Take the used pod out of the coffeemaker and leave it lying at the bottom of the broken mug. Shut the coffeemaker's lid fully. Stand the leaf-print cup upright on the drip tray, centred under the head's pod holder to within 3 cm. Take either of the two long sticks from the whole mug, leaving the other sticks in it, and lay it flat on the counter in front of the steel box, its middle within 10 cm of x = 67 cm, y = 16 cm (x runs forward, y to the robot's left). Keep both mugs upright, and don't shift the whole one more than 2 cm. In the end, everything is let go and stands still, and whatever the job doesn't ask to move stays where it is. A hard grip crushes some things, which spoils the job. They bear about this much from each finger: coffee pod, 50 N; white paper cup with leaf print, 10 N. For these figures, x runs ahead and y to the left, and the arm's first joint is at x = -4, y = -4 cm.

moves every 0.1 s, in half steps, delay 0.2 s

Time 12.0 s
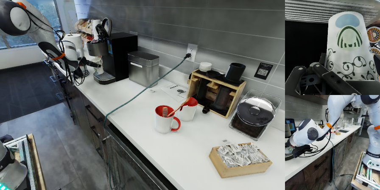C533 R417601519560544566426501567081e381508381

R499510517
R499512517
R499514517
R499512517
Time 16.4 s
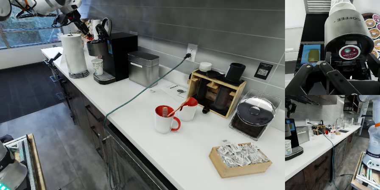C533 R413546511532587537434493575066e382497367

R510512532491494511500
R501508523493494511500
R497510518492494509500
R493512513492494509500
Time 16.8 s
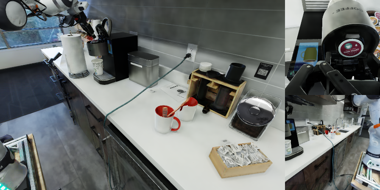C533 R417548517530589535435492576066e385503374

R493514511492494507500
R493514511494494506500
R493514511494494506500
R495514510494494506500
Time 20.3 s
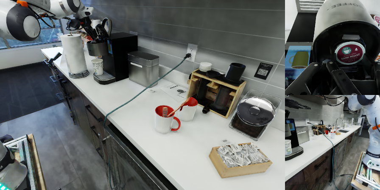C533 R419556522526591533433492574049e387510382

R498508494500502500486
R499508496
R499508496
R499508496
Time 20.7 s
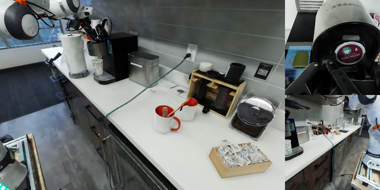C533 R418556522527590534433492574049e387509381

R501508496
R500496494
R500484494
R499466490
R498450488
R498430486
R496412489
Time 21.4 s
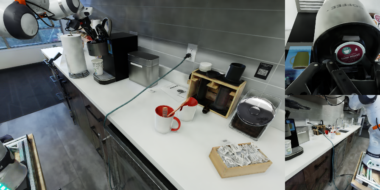C533 R418555521527590533434492574049e387509380

R496402487
R494400487
R496418468
R498438448
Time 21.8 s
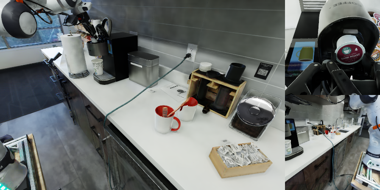C533 R418548519527590533435492575049e386508379

R500460427498494501490
R500474412496494501490
R498478427499494503490
R495478430501494502490
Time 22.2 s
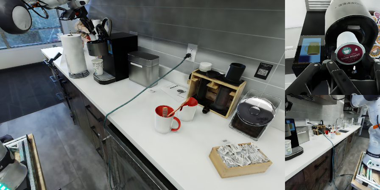C533 R418542512528591532435493576049e385502373

R493480439503494501490
R493480444503494501490
R494478454503494503490
R494476462503494503490
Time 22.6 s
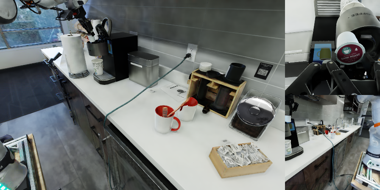C533 R419543503528591531435494576049e384495365

R495474470503494503490
R495474477504492501490
R494472481504492501490
R492472482505492503490
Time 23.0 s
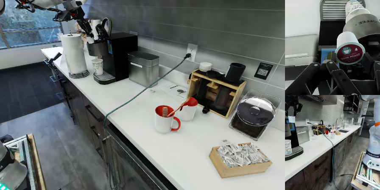C533 R419543497528591530436494577049e383492359

R493470483505492503490
R494470487505492503490
R496468493505492503490
R496468499503492501490
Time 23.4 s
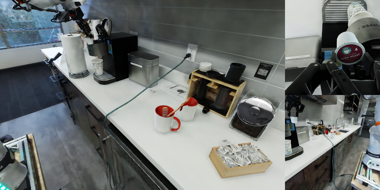C533 R418544494528591530436494577049e382490356

R495468506503492501490
R497468509505492503490
R497468509505492503490
R497468509505492503490
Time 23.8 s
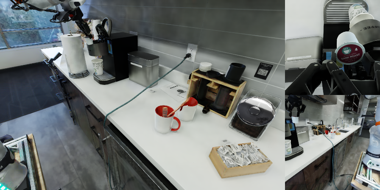C533 R418544493528591530436494577049e382489354

R496470508503494501490
R498476507
R499486509
R500494506
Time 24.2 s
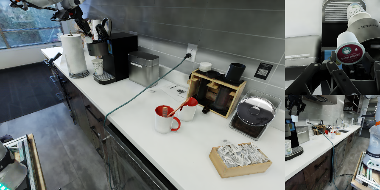C533 R418540493527591533434493575049e381489353

R501502504
R501504504
R501506504
R501504504
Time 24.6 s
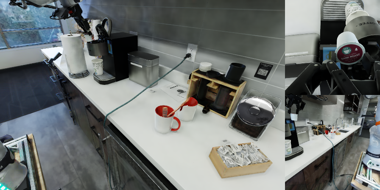C533 R418539494527590533433492574049e381489353

R501504504
hold
hold
hold
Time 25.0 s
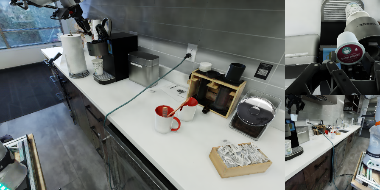C533 R418540494526591533434492574049e382489354

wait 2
R510502499e502500499
R541510496499498498490e509502501
R587520491497496497490e521506508
R644534484496496495490e536512514
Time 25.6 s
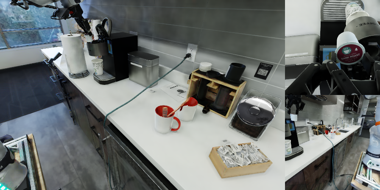C533 R419540494526591532433493574049e383490355

R696548476494494494490e552518517
R738560465495492491490e565526521
R770570446493490490490e577532520
R694550462498492492490e557524516
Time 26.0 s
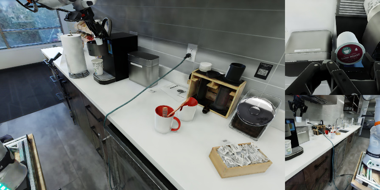C533 R444546488529592528432499573049e388491356

R705554444496490493490e562528512
R722558418494490489490e569530506
R767568376491488486490e583536497
R706552402494492489490e564528497
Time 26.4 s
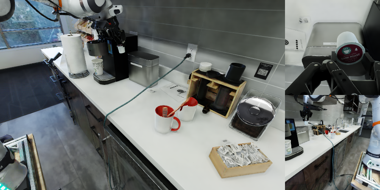C533 R479556477531592524429505570049e399495357

R713558378492492488490e569534493
R714560359489490487490e572536488
R731568322487488485490e579540477
R672550366492492488490e559532481
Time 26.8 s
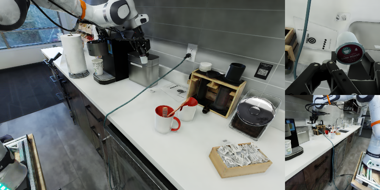C533 R515566455535592519427514567049e410500355

R666550354492492488490e558532478
R650548350489492487490e554532477
R648546336488490487490e554532472
R637544335488492487490e551532469
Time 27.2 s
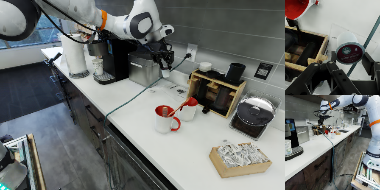C533 R540575431538591514426521564049e419504351

R610536363490494488490e542528474
R575522413494494489490e528520483
R539508465498496492490e513512496
R518498498500496494490
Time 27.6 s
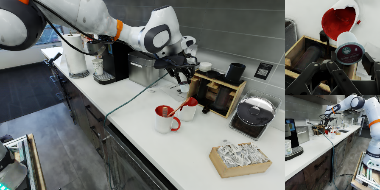C533 R559582404541591508425528560049e426508347

R508492512503498495490
R507492510503498495490
R509492508
R508494504
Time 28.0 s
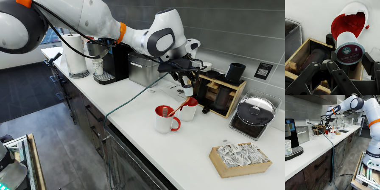C533 R562583402542591508425530559049e428510346

R508496504
R506498500
hold
hold
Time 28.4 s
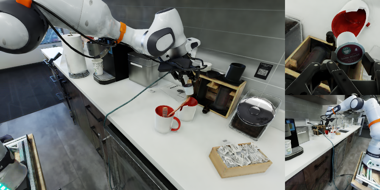C533 R562582402543590509425530559049e427510346

hold
hold
hold
hold
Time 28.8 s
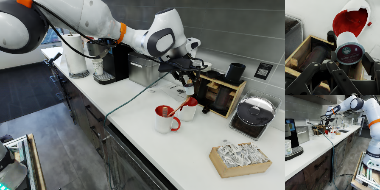C533 R563583402544590509425531559049e428510346

R499522496
R498544494
R498564494
R496574495
R494574495
R494568495
R492564496
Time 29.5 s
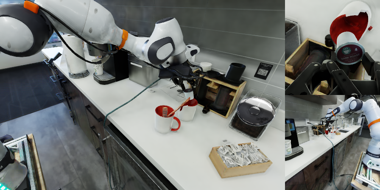C533 R564592402543590509425531558049e430512347

R492562496
R492560496
R492556496
R492546496
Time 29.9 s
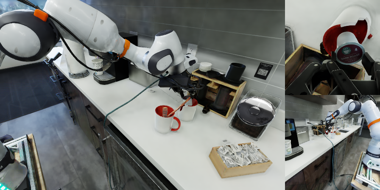C533 R564602402543590510424530558049e432515348

R493538498
R493530498
R493524498
R492516496
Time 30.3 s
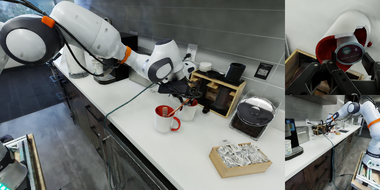C533 R564609402543590510424530558049e433518349

R492516496
R492516496
R492520496
R492522496
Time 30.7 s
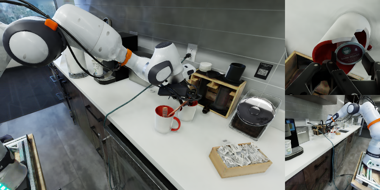C533 R564611402543590510424530557049e434519349

R492516496
R492510496
R492504496500504500514
R491502497500504500508
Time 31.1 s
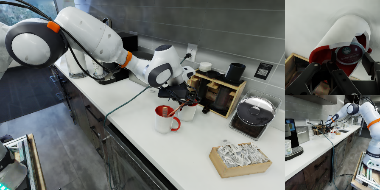C533 R564614402543590510424530557049e434520349

R492500496500504500508
R492500496
R493498498
R493496498
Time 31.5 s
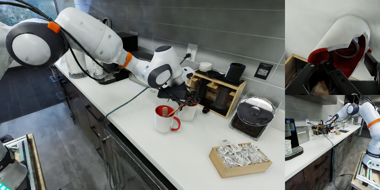C533 R563615402543590510425530559057e434520349

R495494497
R495494497
R497496499
R497498499
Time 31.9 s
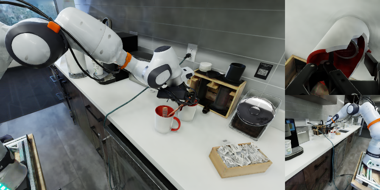C533 R563615402544590509425530559057e434520349

hold
hold
hold
hold
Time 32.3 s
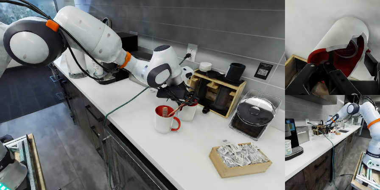C533 R563614401544590509425530559057e433518349

hold
R500482500
R500464500
R500446500
R497438499
R497428499
R496420499
R496412499497494503487
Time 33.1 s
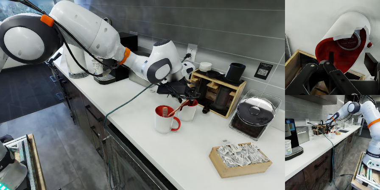C533 R563605401545589509426531559057e432515348

R495408497495488504487
R491424490489474506490
R488442481483462505500
R488464474479452507500
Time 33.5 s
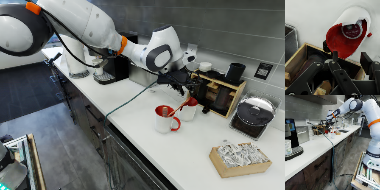C533 R562592400544589508424533556044e428511346

R487480473477448507500
R485488473477446507500
R484490476477446507500
R482488476477446507500
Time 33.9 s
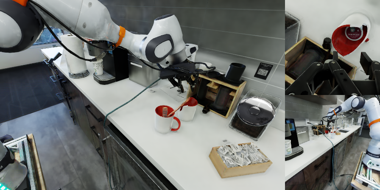C533 R560587397541591508414536537044e427508343

R482486476477446507500
R482484476477446507500
R482484476477446507500
R482484476477446507500
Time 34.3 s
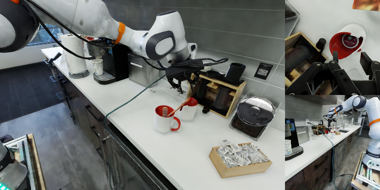C533 R557586392536593506407536507044e426506340

R484484476477446507500
R484484476477446507500
R486484475479446507500
R486482475479446507500
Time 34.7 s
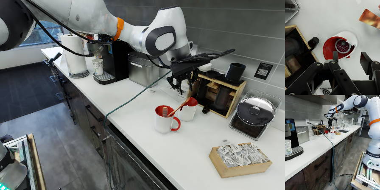C533 R555584388532595503408532479044e425505338

R486482475479446507500
R486482475479446507500
R484482476479446507500
R484484476479446507500
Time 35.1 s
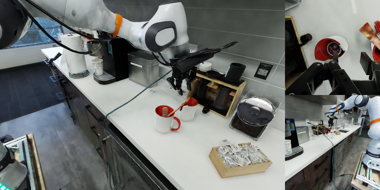C533 R553582385530595501414527456044e424503337

R484484476477446507500
R481484474477446507500
R481484472480446509500
R481484474482448508500
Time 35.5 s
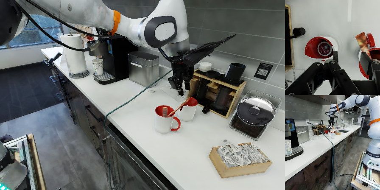C533 R551579380528596495430517431044e423502335

R482486476483454507500
R483488478485460507500
R486492488489472506500
R488492489491474505500
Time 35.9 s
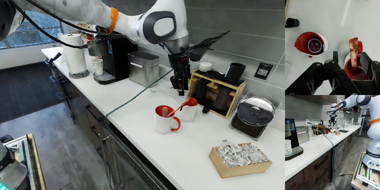C533 R549577377527596492447508416044e422501334

R488492489491474505500
R487492485491472505500
R487492485492474507500
R490494488495482506500
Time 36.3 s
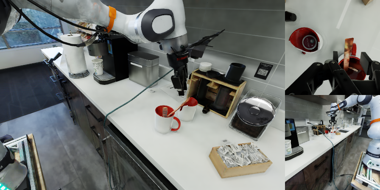C533 R547576375527596490457503410044e420499334

R494496494497488505500
R496498499501492504500
R496498501501492504500
R496498501501494504500
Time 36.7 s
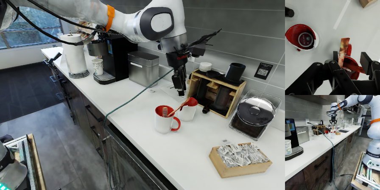C533 R547576374527596489461500408044e420499334

R498498501501494504500
hold
hold
hold
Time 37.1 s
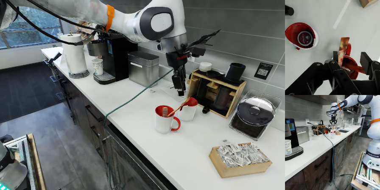C533 R546576373526596489464499407044e420499333

R499500504
R500500506
R501498504
R501498504
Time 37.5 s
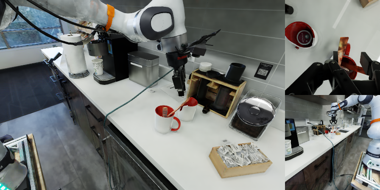C533 R546576373526596489464499407044e420499333

hold
hold
hold
hold
